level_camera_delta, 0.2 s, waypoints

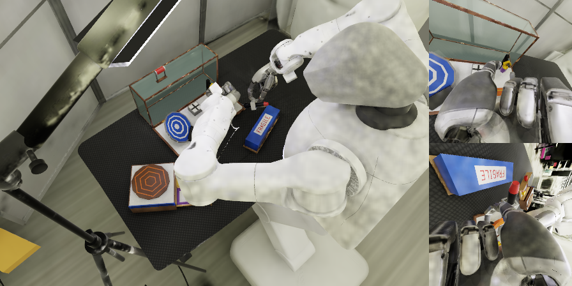R 174 947 774, -15 69 -70, 39 -61 -69, 20, tips -38 -83 197, -37 -111 197, -18 -77 99, 1 -78 93, 19 -85 82. L 0 900 793, -42 15 89, 86 37 34, 36, tips -49 76 197, -47 120 198, -21 74 101, -1 77 95, 18 83 84. Camera 1043, 0 86 52, 100 0 0

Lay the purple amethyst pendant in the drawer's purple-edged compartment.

R500500500500500500480t500501500i500500500 L502503520504490492503t500501500i500499500
